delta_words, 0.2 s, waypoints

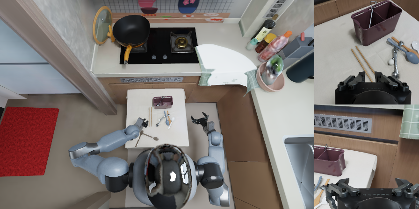R 352 1214 371, -24 56 79, 96 0 29, 103. L -84 1293 333, 29 81 51, 86 1 -51, 23. Camera 1416, 1 94 35, 100 -1 0

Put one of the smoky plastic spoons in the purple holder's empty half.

L left 15 down 6 near 33 tipnear 5 ccw 1 tipleft 3 open 4
